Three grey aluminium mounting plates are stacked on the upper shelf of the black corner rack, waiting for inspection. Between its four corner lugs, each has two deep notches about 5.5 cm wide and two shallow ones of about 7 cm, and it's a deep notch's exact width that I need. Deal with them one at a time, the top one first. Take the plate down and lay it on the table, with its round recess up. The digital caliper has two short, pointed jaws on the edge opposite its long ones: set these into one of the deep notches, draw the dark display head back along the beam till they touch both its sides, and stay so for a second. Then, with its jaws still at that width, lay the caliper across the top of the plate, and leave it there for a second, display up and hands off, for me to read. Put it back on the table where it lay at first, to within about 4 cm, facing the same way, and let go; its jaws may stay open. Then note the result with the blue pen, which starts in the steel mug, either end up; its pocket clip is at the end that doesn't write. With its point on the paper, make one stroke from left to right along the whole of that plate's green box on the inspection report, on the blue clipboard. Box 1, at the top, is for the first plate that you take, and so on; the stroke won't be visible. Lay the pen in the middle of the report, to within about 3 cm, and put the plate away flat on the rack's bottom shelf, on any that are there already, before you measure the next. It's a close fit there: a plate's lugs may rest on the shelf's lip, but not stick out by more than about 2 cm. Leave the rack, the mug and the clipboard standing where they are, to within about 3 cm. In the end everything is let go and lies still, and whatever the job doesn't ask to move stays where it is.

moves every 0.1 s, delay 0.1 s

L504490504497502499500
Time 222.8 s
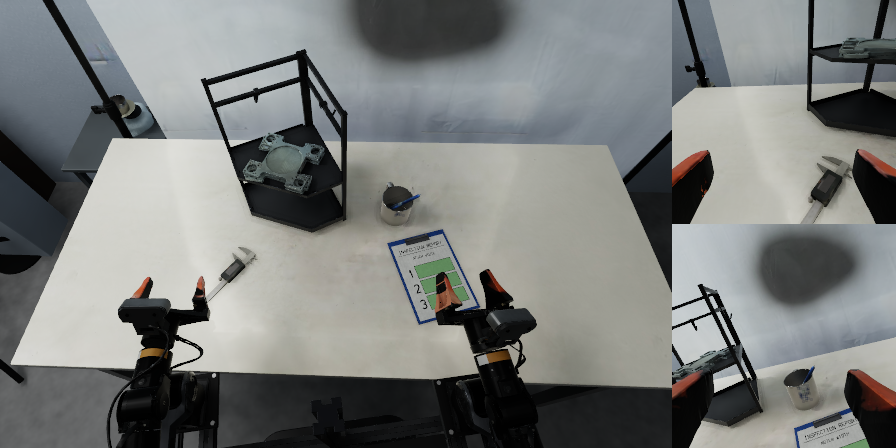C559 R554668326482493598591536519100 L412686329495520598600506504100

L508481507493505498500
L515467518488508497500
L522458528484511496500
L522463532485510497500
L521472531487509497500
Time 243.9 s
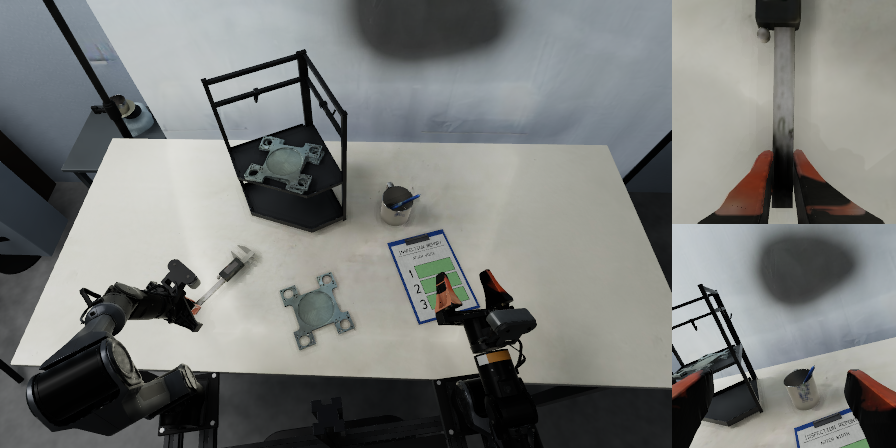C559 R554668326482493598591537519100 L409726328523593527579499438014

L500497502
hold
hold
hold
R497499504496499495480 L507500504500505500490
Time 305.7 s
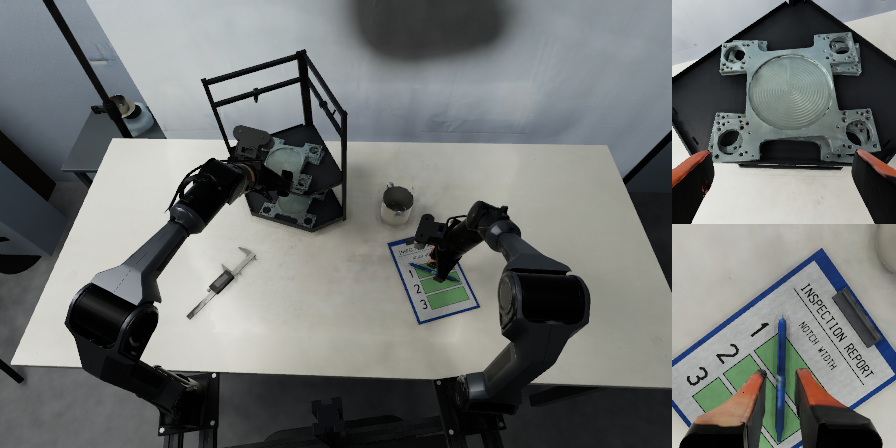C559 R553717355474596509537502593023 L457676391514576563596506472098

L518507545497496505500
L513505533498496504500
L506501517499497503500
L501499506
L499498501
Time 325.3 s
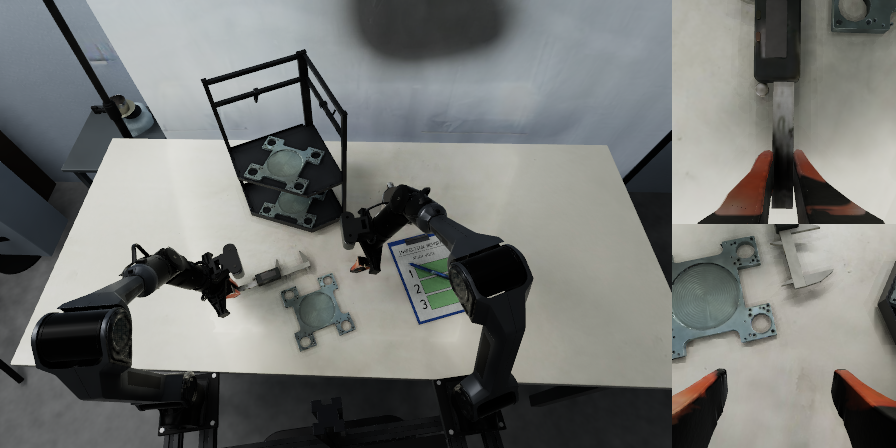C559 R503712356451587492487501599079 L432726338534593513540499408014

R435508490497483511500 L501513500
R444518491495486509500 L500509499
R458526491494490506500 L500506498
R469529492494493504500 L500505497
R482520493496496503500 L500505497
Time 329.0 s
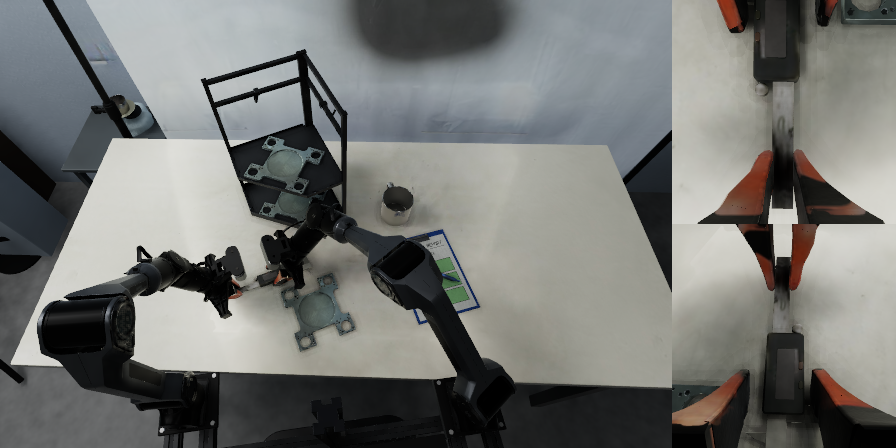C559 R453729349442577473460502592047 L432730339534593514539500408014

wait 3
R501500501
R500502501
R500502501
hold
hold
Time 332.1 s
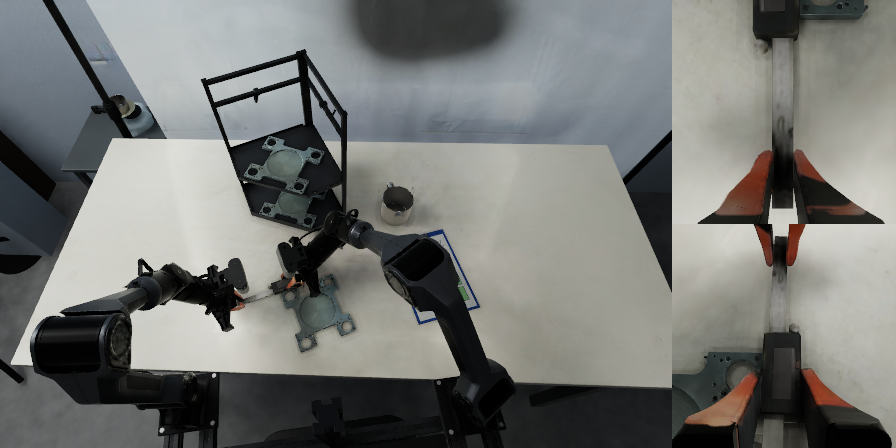C559 R463729345441576474462502592029 L434731332534593513537499407014

R494502497 L510499505
R493502497 L509499506
R491502497 L506499505
R489502495 L503499504
R487501494 L502499503
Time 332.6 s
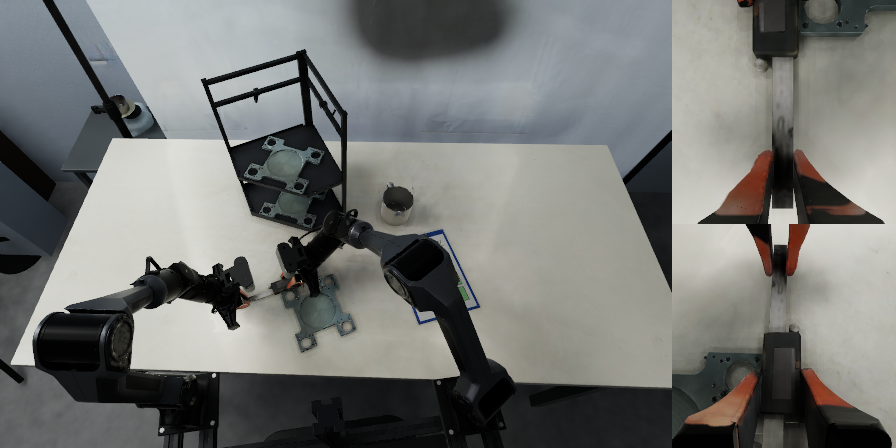C559 R463729345441577474461501592029 L437731333534593514538500407014

R486501494 L502499503
R486502494 L502499502
R486501494 L502499502
R489501495 L501499502
R491501496 L501499502
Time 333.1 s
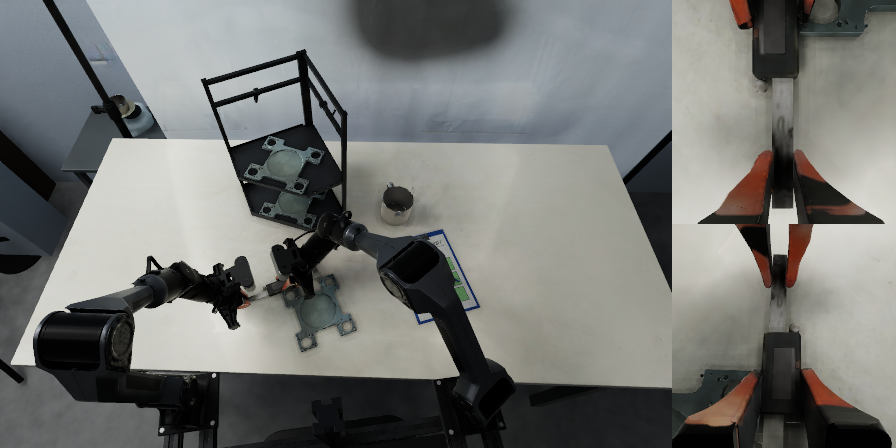C559 R460729344441577474461501592029 L438731333534593514538500407014

R492501497 L501499502
R492502497 L500499502
R492501497 L500499502
R493501496
R493501496
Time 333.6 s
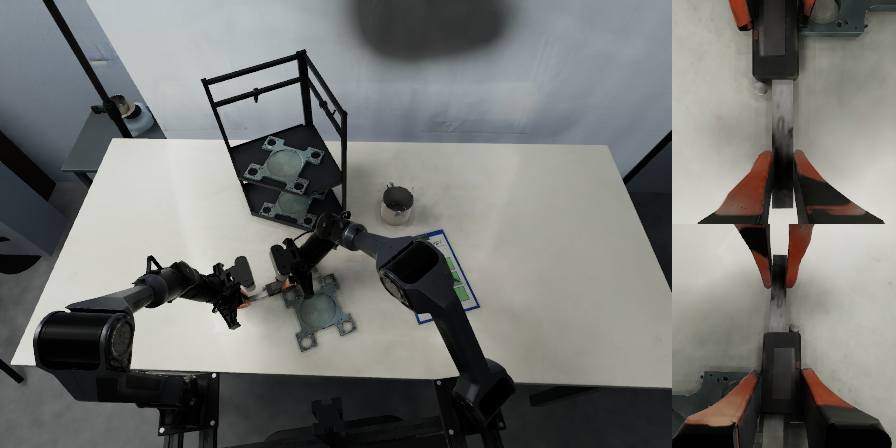C559 R459729344442577475461501592029 L438731333534593514538500407014

R493502496
R493501496
R494501496
R494501495
R494501495
R494501495
R494501496
R494501495
R494501495
R494501496
R494501495
R494501495
R494501496
R494501495
R497501497
R500501499
R500501498
R500501499
R499502499499500500514
R499502499499500500512
R499501499499500501507
hold
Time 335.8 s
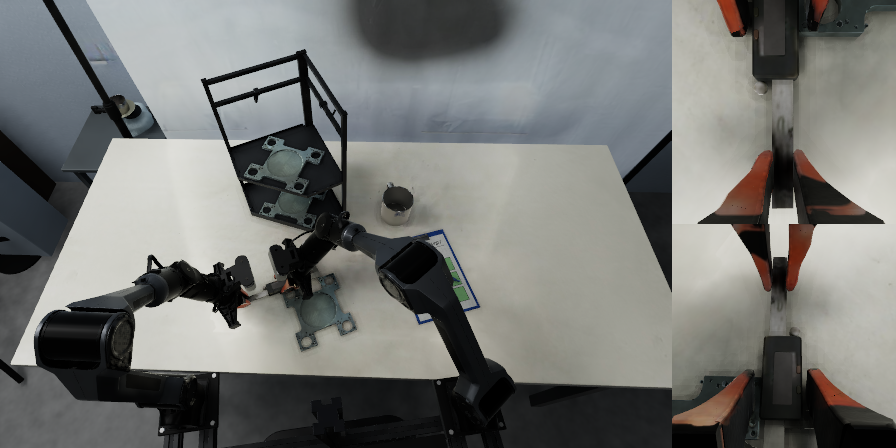C559 R459729343442577474462502592040 L438731334534593513537500407014

R502501500
R502501500
R504490501
R507480502
R513473503500501499500
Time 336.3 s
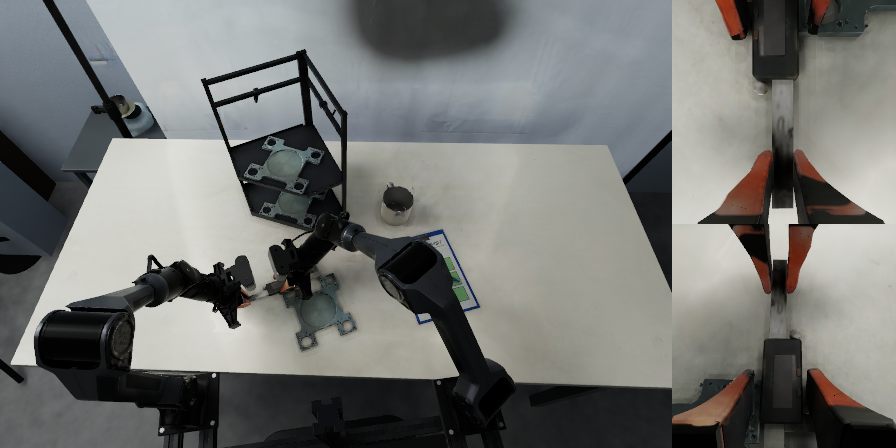C559 R458729343441577474462502592040 L438731334534593514537500407014

R520467505500502498500
R534476508500507496500 L500494500
R546486509500510494500 L500487500
R561494511500514492500 L500481500
R570497515501517491500 L501478498
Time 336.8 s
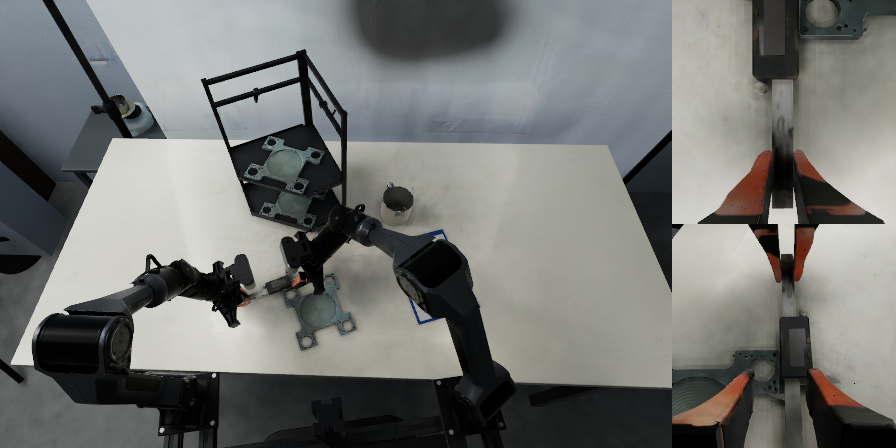C559 R469721344443579477468504595040 L438728334534593515538501407014

R576497518502519490510 L505482494
R577497519502519490510 L509487491
R578498518502519490505 L521494486
R578498517502519489500 L531498482
R579499516502519489500 L540501477
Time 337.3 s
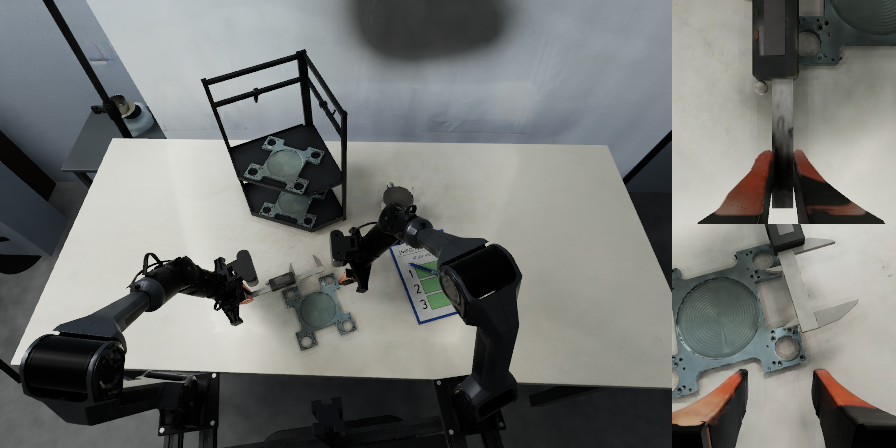C559 R500720348451586490493507600049 L443722332534593514537500407014

R579499516502519489500 L543503475
R579499515502519489500 L540503479
R579499515502520489500 L536502483
R577499514502519489500 L526503489
R574499513502518490500 L519505493
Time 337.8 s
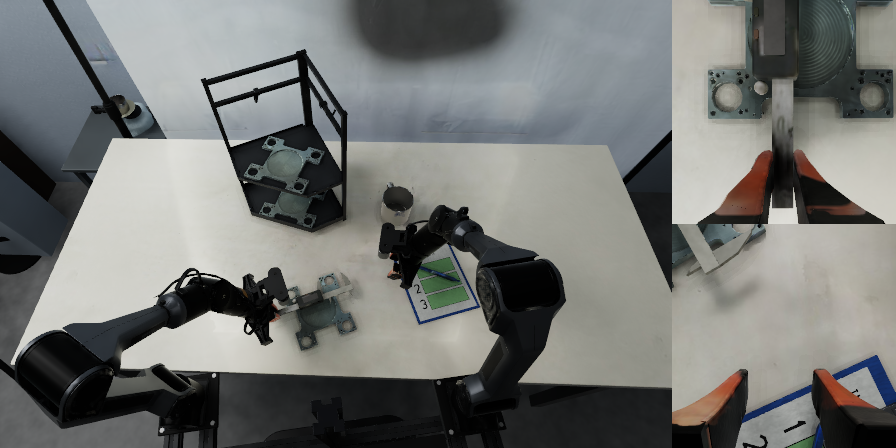C559 R528721352462592501517506598049 L458723322534593511536498407014

R561498510501514491500 L510510498
R549498508501512493500 L504514500
R529498505501507495500 L500517501
R516497504502504497500 L499517501
R507497502 L500511502
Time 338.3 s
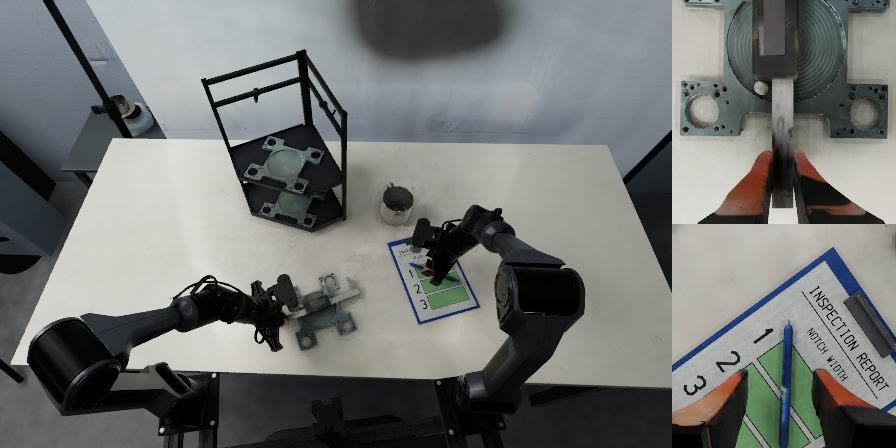C559 R551721354473596507536503593049 L463727320533594512538499408014

R505496502 L500506502
R505497502 L499503501
R505497502 L499503500
R504498501 L498503500
R503498501 L498503500
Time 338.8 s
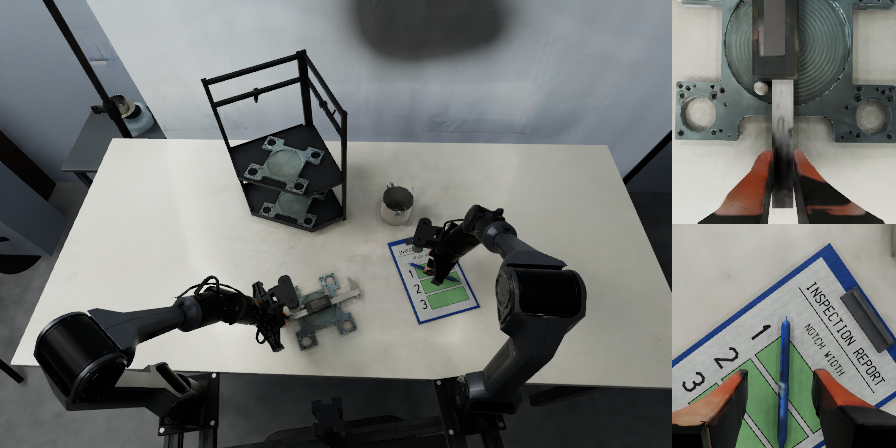C559 R552721354474596508537502593049 L463729321534593513538499408014

L498503499
L499502499
L499502498
L499502498
L498502498
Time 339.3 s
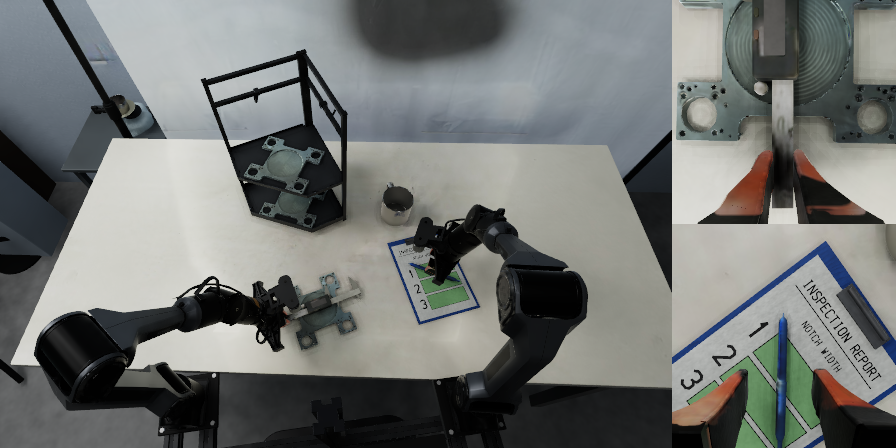C559 R553720354474596509537502593049 L463729321534593514538501407014

L498502498
L499502498
L499502499
L499502499
L499501498
L499501499499501501536
L499501499499501501536
L499500499500500501527
L500498500500500500507
L501498500
L502497500
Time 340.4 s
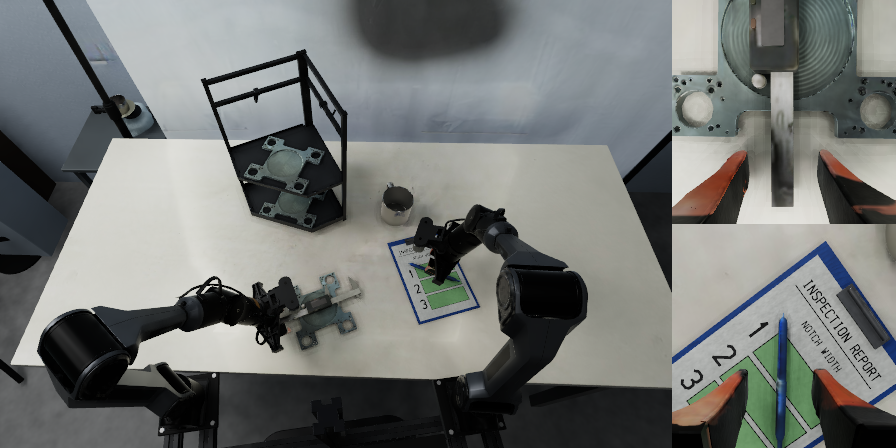C559 R553720354474596509537502593049 L462730321532594513537501407048

L502497501
L502490501
L502483502
L502477502
L501476502
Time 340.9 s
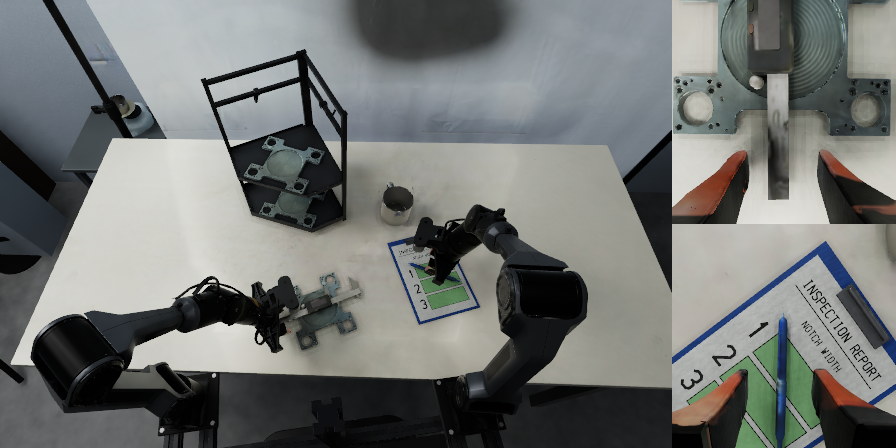C559 R553720354474596509537502593049 L463727320533594513537500407048

L501483502
L501491502
L501496502
L501497502
L501497503
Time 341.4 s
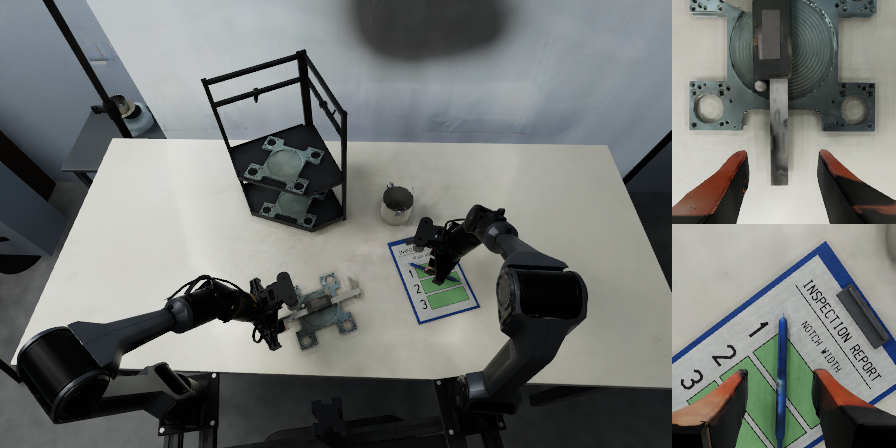C559 R553720354474596509537502593049 L462723320532594512537500407048

L502497503
L501498502
L501498502
hold
hold
hold
